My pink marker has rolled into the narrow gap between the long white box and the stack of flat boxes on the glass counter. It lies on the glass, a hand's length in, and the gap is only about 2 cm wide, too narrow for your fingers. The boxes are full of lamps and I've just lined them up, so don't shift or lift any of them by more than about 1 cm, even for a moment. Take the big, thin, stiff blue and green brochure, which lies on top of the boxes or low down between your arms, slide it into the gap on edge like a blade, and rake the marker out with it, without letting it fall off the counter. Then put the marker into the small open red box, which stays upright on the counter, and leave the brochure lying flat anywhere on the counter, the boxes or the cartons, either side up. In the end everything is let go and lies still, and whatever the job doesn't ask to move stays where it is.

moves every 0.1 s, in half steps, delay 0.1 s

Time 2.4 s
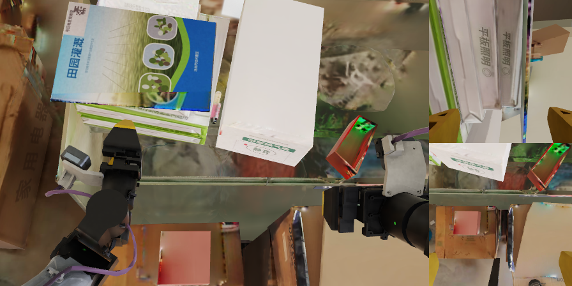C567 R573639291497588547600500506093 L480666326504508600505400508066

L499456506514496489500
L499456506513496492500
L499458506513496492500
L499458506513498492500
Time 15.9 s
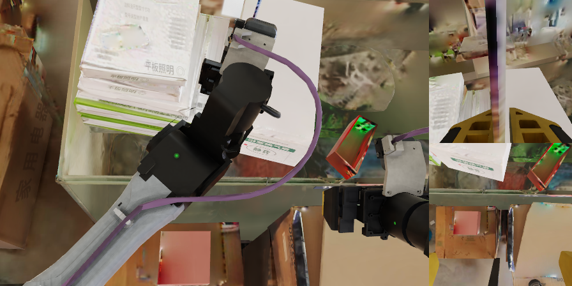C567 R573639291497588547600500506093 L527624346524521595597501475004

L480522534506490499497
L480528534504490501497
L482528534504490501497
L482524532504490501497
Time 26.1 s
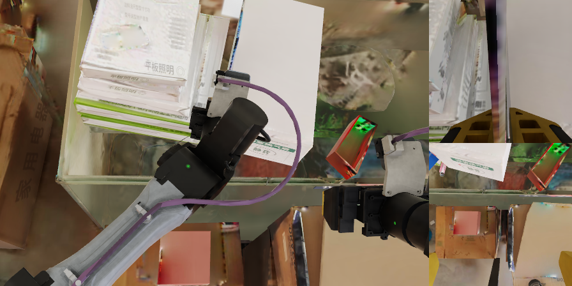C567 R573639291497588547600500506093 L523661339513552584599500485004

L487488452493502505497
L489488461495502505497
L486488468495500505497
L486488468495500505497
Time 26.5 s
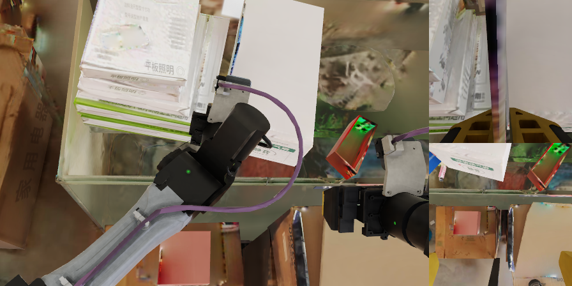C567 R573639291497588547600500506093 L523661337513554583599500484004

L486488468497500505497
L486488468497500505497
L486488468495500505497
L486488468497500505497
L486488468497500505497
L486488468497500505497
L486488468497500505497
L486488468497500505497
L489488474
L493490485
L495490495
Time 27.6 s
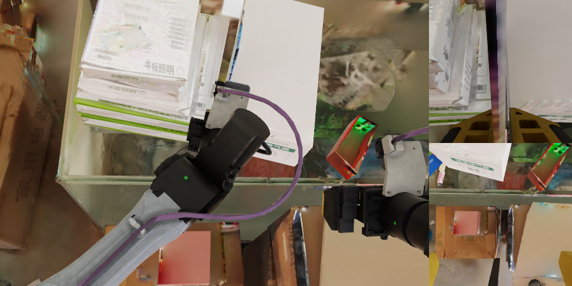C567 R573639291497588547600500506093 L522661333513556582599502483004

L494490501
L494490501
L494490501
L494490501
L494490501
L494490501
L494490501
L494490501
L496490501
L496492503
L496492503
R500500500500500500460 L495450493508498499497
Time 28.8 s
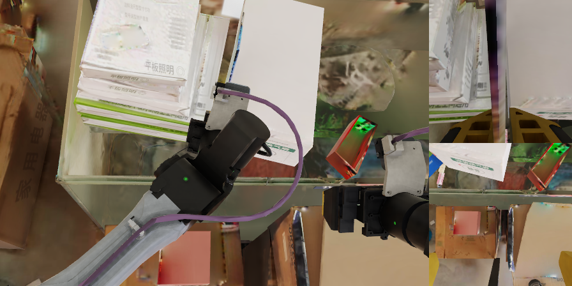C567 R573639291497588547600500506093 L522661333513556582599502483004

R500500500500500500460 L491408483516498497497
R500500500500500500471 L489368476522498496497
R500500500500500500491 L493334475529500493497
L492318479533500490497
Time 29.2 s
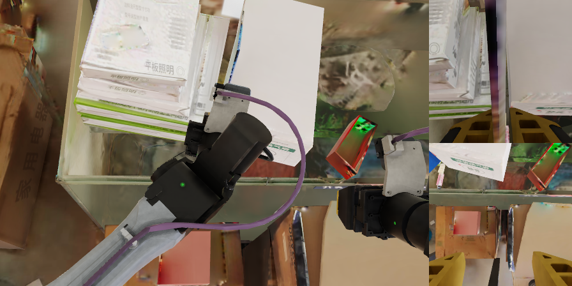C567 R573639291497588547600500506048 L521654329513555583599503483004

L490320479533498492497
L483342483530494486497
L477364488527492479497
L470414502519490462497
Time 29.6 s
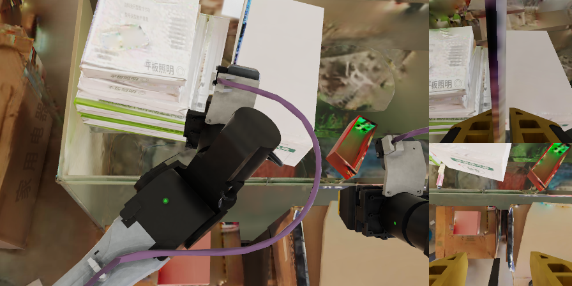C567 R573639291497588547600500506046 L520628325516541590599497484004

L466448516514486444497
L464472527512484431497
L468480538512484421497
L470478544513486414497
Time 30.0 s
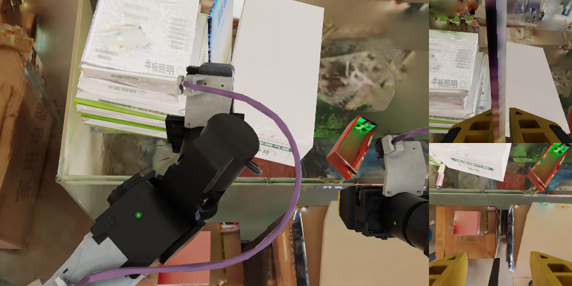C567 R573639291497588547600500506046 L513627324517537591597476492004

L472470544516488410497
L467464543517488405497
L464462545521488405497
R468530514506504499500 L454468549521488405497
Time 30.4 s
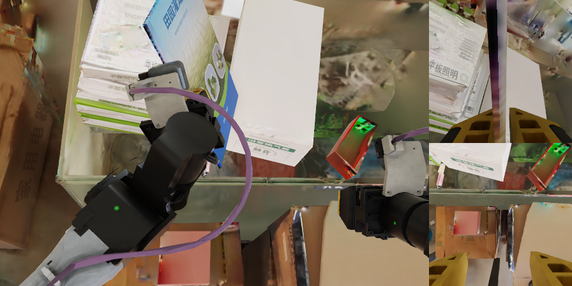C567 R573639291497588547600500506046 L507632329518533593585448502004

R436560530514510499500 L449476552521490407497
R412582543520514498500 L441486556521490407497
R414572554530522497500 L437488556523490406497
R426558571540530497500 L435488557526490408497
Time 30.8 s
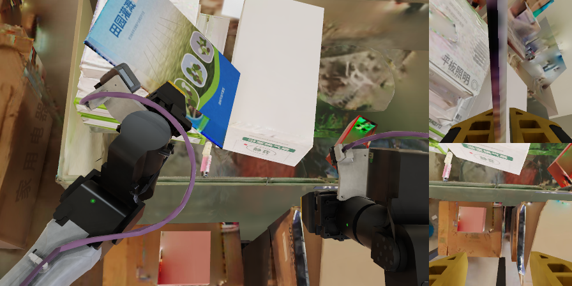C567 R559655292496589545600500508046 L494641336517525595555417512004

R426554575544534498500 L433486557528492407497
R427554577545534500500 L439496556527494414497
R425552579545534500500 L443516557525494418497
R424560581543534500500 L470542546522500441497
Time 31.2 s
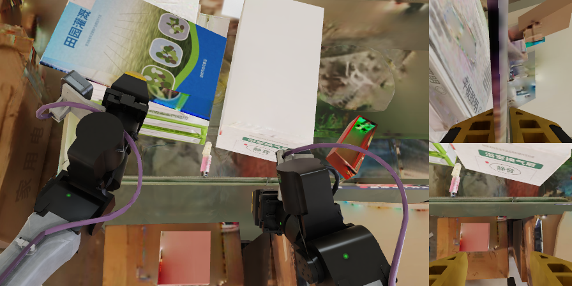C567 R544668299502583556600497501046 L481644343514512598517402510004

R419570580541534501500 L492564534517504460497
R419570576541534501500 L506560521514508477497
R419564576543532502500 L509542517517508485497
R424562575541530503500 L507528517519506490497
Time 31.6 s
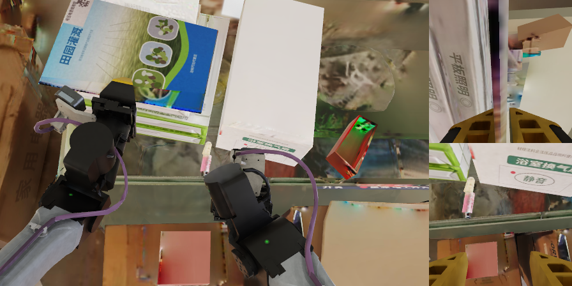C567 R529684308510576564600494492046 L479656345514509599503400509004

R432562574539528503500 L505534515515506495497
R457554577533524504500 L505526515511506496497
R476542582527520505500 L505520513510506498497
R490508567523516506500 L504518511506506499497
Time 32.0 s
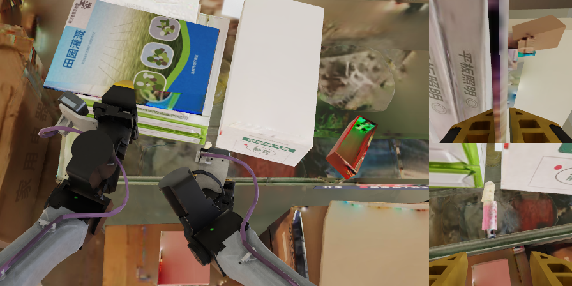C567 R520699315516571569599493485046 L479658345514505599500400505004

R493482550521512506500 L502518512506504499497
R502470534519510505500 L504518511506504499497
R507476525515510503500 L502518512506504499497
R510480521513510502500 L503516514506504499497
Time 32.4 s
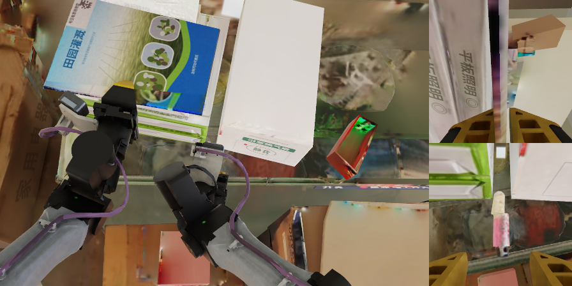C567 R518699319514568572599497483046 L479658345514505599500400505004

R512482518512510500500 L503516514506504501497
R512484518510510500500 L503516514506504501497
R511484516510510500500 L505516513506504501497
R511484516510508498500 L505516513506504501497
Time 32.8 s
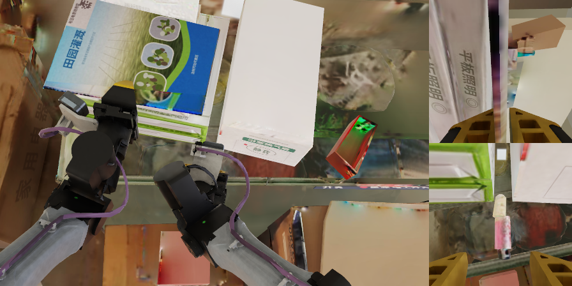C567 R518699320514567573599498483046 L479658345514505599500400505004

R511484516510508498500 L503516514506504501497
R511484516510508498500 L503516514506504501497
R511486516510508498500 L505516513506504501497
R513486516510508498500 L505516513506504501497
R511488514508508499500 L503516514506504501497
R508490511506506499500 L503516514506504501497
R508490511506506499500 L503516514506504501497
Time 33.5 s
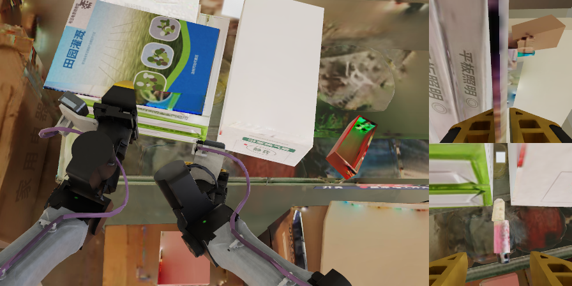C567 R518698321515566574598498482046 L479658345514505599500400505004

R508492511506506499500 L503516514506504501497
R508492511506506499500 L505516513506504501497
R508492511506506499500 L502514512504504501497
R508492509506506499500 L501510508
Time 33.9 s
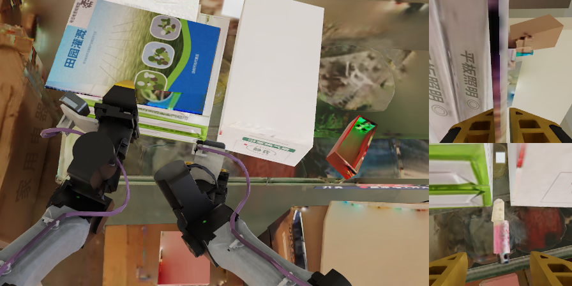C567 R518698321515566574598498482046 L479659346515503599499400503004

R508492509504506499500 L501508506
R506494509504504499500 L501508506
R505494507 L501508506
R503494508 L501508504
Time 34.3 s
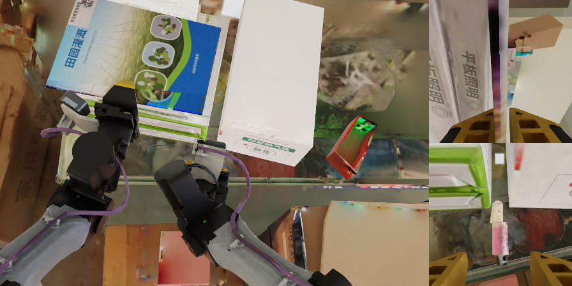C567 R519698321516565574598498481046 L479659346516502599499400502004

R503494508 L503506504
R503494508 L502506502
R503494508 L502504502
R503494508 L502504502
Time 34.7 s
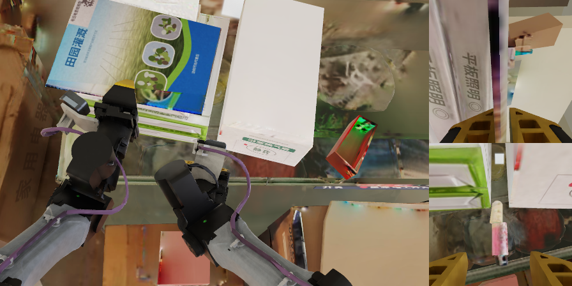C567 R519698321516565574598498481046 L479660347516502599500400502004

R503494506 L502504502
R501496506 L502504502
L502504502
L502504502
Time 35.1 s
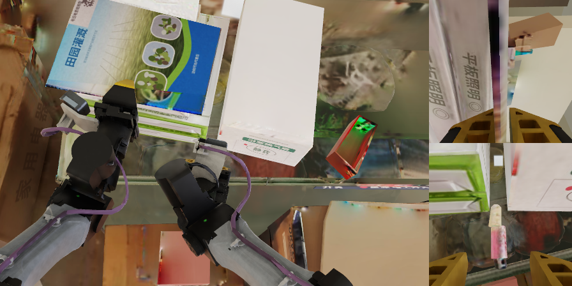C567 R519697322517564575598498480046 L479660347516502599500400502004

L502504502
L502504502
hold
R501526506494500501500 L502502500498502500540
R502552512488500502500 L502502500498502500540
R503566514486500503500 L500502500498500500540
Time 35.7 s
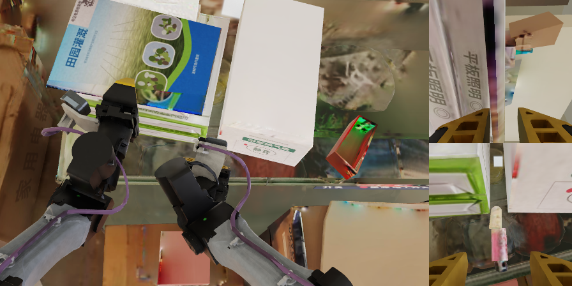C567 R520699323518565574598497478046 L480660347517502598500400502042

R498566513487498505500 L496502501498498500540
R490552510491496508500 L495490493498498500540
R486542511496494509500 L493480483498498500524
R485526507498494509500 L490478465498498500508
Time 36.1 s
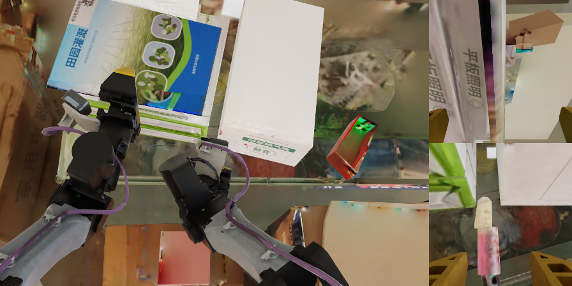C567 R522709325521568571597495477046 L480660347518502598500400502091

R484516503498494509500 L486472448
R486508499497494507500 L483466430
R487508496495494507500 L482460424
R489508494495494505500 L483462422506496497500
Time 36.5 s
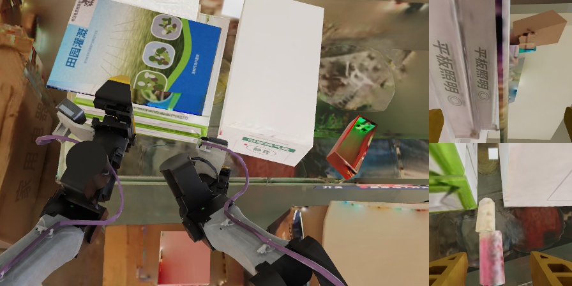C567 R521709326520567571597496477046 L478660340518504598501400504093

R489508494495494505500 L487468421
R489508494495494505500 L491470441504496497500
R489508494495494505500 L489466463506494497500
R489508494495494505500 L488466480508492497500
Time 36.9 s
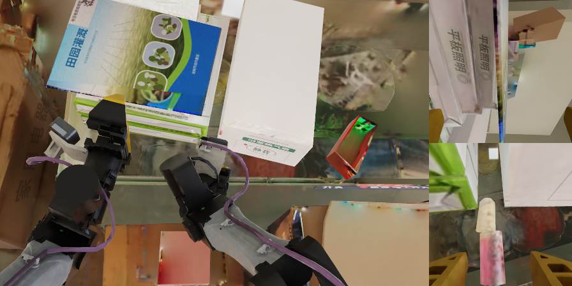C567 R521709326520567571597496477046 L477658332519505598501400505093

R489508494495494505500 L489476484506492497500
R489508494495494505500 L491478483504494497500
R491508496496494503500 L491478483504494497500
R493506495 L491478483504494497500
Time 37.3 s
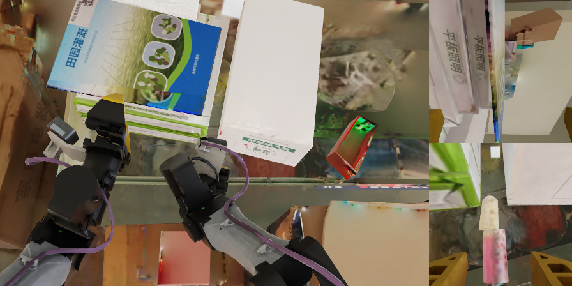C567 R520710326517569571598498478046 L477658332519505598501400504093

R497504496 L491478483504494497500
R499504496 L491476483506494497500
R499504496 L491476483506494497500
R499504496 L493480485504494497500
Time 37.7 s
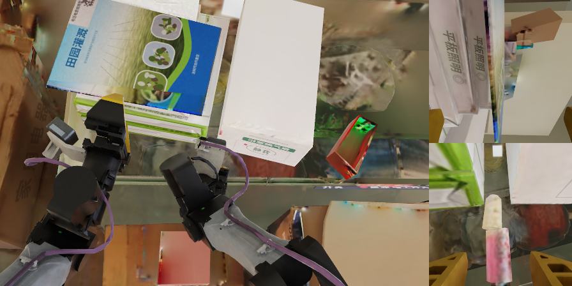C567 R520710326517569571598498479046 L477658332519504598501400504093

R499504496 L493482485504494499500
R501504496 L494482487504496499500
R499504496 L494482487
R501504496 L494482487
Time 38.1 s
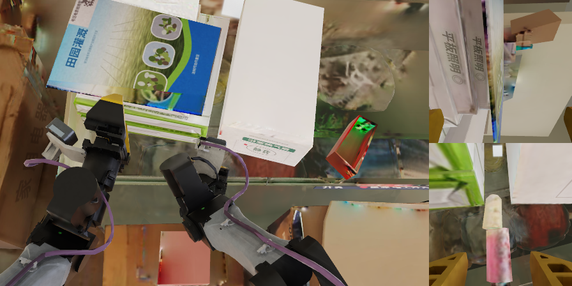C567 R520710326517569571598498479046 L477658332518504598501400504093

R501504496 L494482487
R499504496 L494482487
R499504496 L494484489
R501504496 L497490494
R501504496
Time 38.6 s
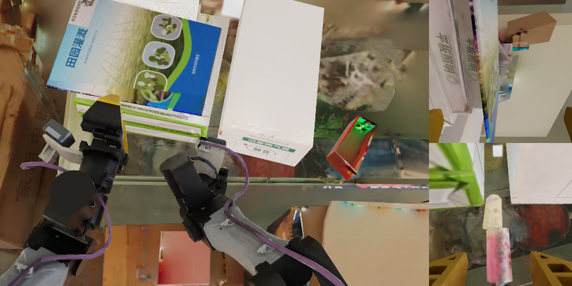C567 R520710326517569571598498479046 L476655330517502599500400502093

R499504496 L500504500
R501504496 L500504500
R501504496 L502504500
R501504496 L502504500
R501504496 L502504500
R499504496
R501504496
R501504496498498498460
R501504496498498498460
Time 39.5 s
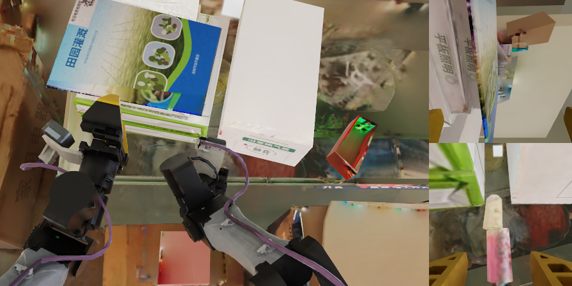C567 R520710326516569571598499479024 L476655330517502599500400502093

R501504496498498498477 L500504500
R501504496498498498490
R501504496498498498490
R501504496498500498490
R501504496
R501504496
R501504496
R501504496
R498476478
R494448458
R502414445
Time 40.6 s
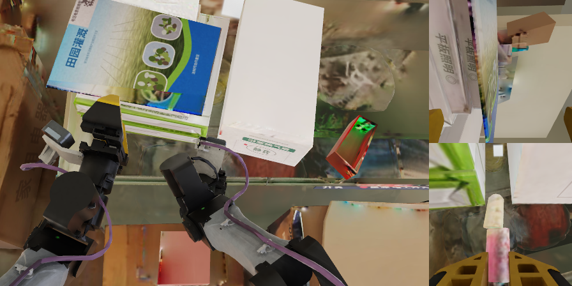C567 R520710326516569570598498479011 L476655330517502599500400502093

R505380438498502500490
R529358448494508503490
R551354456488512502490
R572356470484514503490
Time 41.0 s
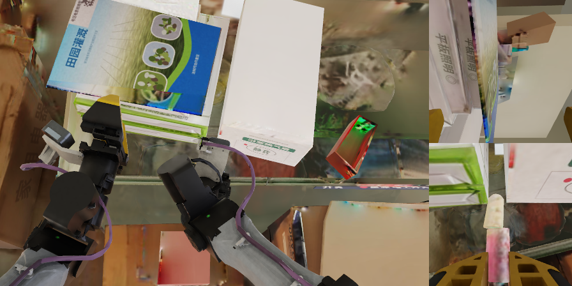C567 R520691319515571569598499479011 L476655330517502599500400502093

R589360473479514506490
R616384480472516505490
R627404483469516506490
R639434491465512507490
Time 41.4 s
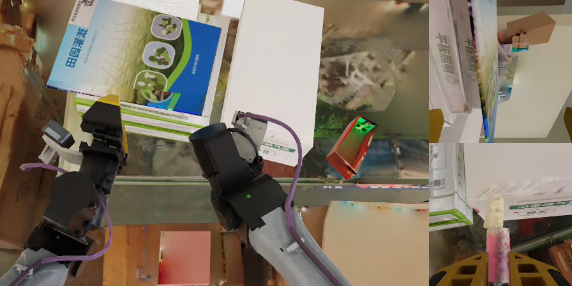C567 R536670322519576562595503468012 L476655330517502599500400502093

R641454494465510509490
R636468499465506509490
R627484505463504509490
R614508509461500509490
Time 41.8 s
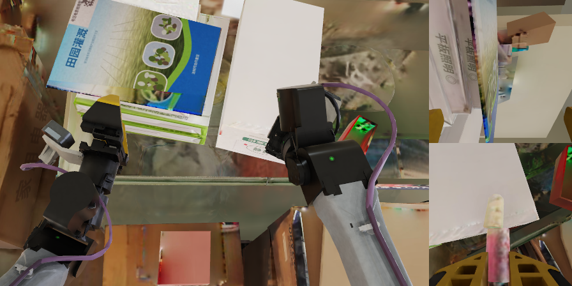C567 R562661326521584550590504456012 L476655330517502599500400502093

R608524511461500511490
R597536506466500512490
R589540508470500512490
R577546508472500511490
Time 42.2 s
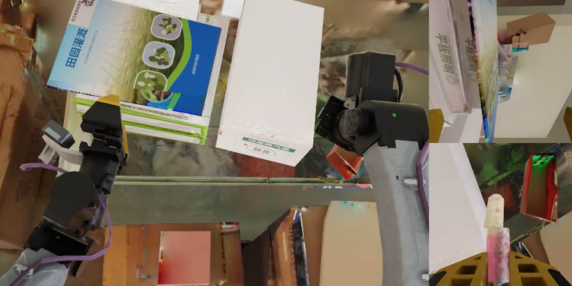C567 R582665332520591536586501450012 L476655330517502599500400502093

R571548511474500511490
R569552512476500511490
R571552511477502510490
R573552511478504512490
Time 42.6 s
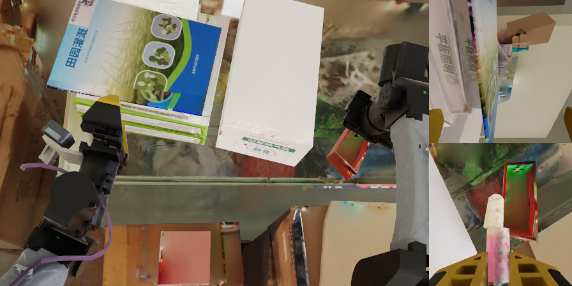C567 R597673337518595526584499446012 L476655330517502599500400502093

R571552511478504512490
R542538498479500510490
R509524484483496509490
R485510472485494507490
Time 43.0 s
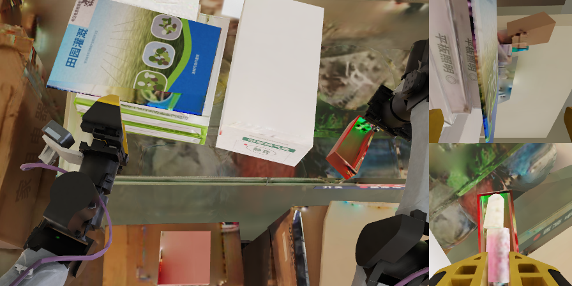C567 R609680341516597520582498442012 L476655330517502599500400502093

R480498479491494506490
R483498483493496505490
R483498485493496505490
R483496487495496505490
R483496487495496505490
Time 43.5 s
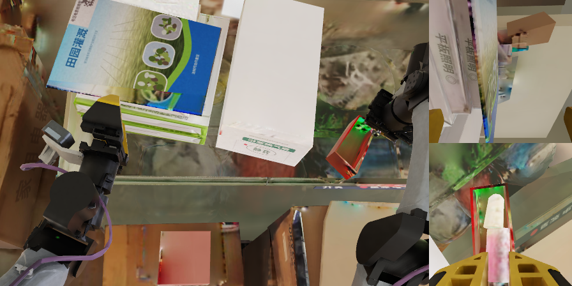C567 R608681340515597518582498443012 L476655330517502599500400502093

R486496488494496503490
R486496488494496503490
R486496488494496503490
R486496490496496503490
R486496490496496503490
R486496492496496503490
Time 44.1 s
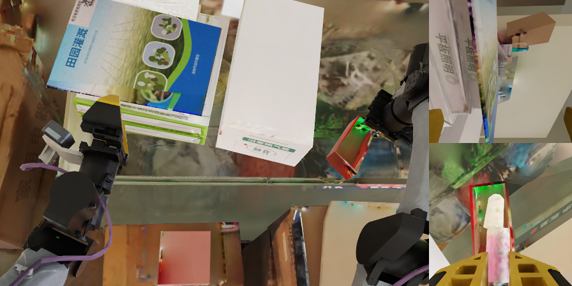C567 R608681339515597518582498443012 L476655330517502599500400502093

R486496492496496503490
R486496492
R486496492
R487494494
R487496494
R487496494
R487496494
R487496494
R487496494
R487496494
R489496494
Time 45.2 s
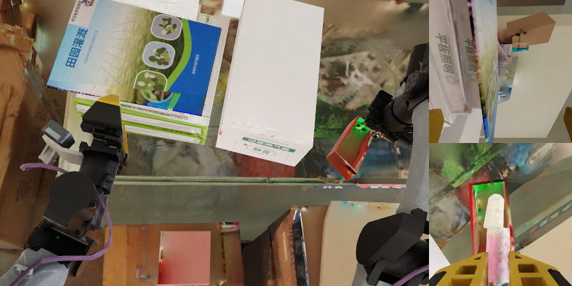C567 R608681339514597517582498443012 L476655330517502599500400502093

R491494496
R491494498
R493496497
R493494497
R494494499
R490520500493500505490
R486544501488500510490
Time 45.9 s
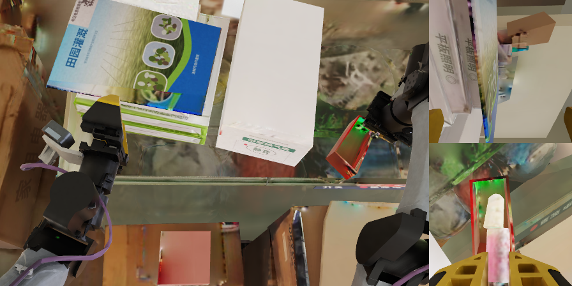C567 R607680339514598517583498444012 L476655330517502599500400502093

R482570503482500513490
R479590498475500517490
R481584495478500514490
R482568491483500509490
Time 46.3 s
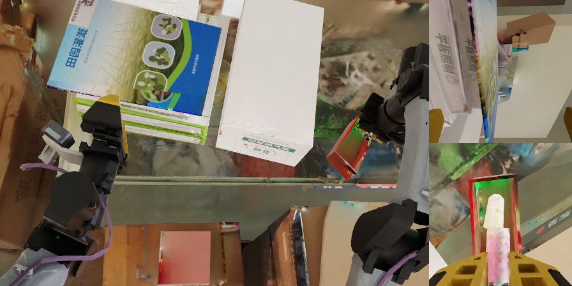C567 R607691341508599510583498444012 L476655330517502599500400502093

R483550487491502506490
R488548492494502503490
R492522503
R499488516512502498490
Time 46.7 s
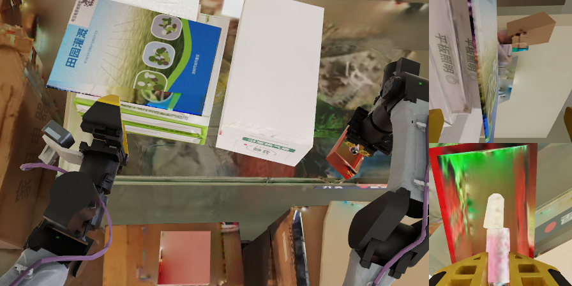C567 R605701337505600501583496445012 L476655330517502599500400502093

R498488513510502498490
R495486507506502501490
R494486503
R494486503
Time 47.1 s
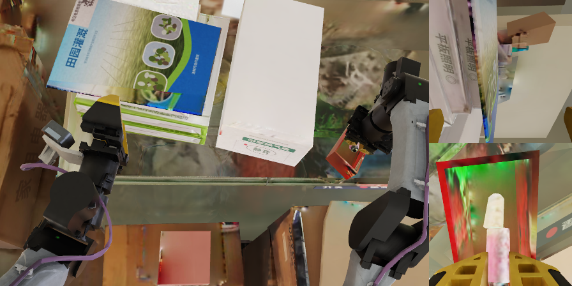C567 R605701338505600503583497445012 L476655330517502599500400502093

R495486505506502501490
R495486507506502501490
R495486505506502501490
R495486505
R495486505
R494486503
R494486503
R494486503
R494486503
R494486503
R494486503
R494486503
R494486503
R494486503
R494486503
R494486503
R496486503
R496486503
R494486503
R494486503504502499514
R496486503504502499510
R496486503504502499508
R497486505
R497486505
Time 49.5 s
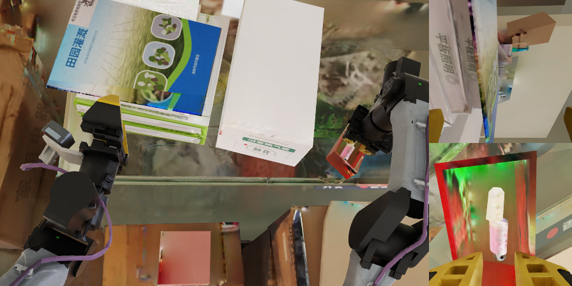C567 R605701338505600503583497445022 L476655330517502599500400502093

R497486505
R497486505
R497486505
R497462505
R496440503
R491418494508502497500
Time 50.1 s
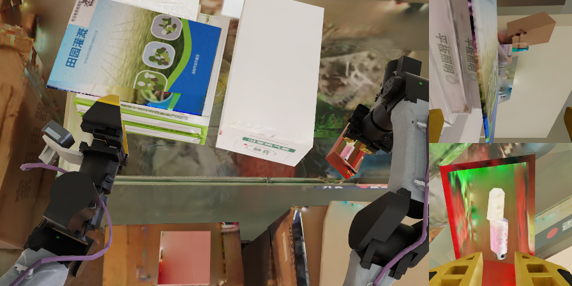C567 R605698340506600506583498445022 L476655330517502599500400502093

R485428472502502498500
R476442446499502496500
R475418444508502490500
R485420464514502489500
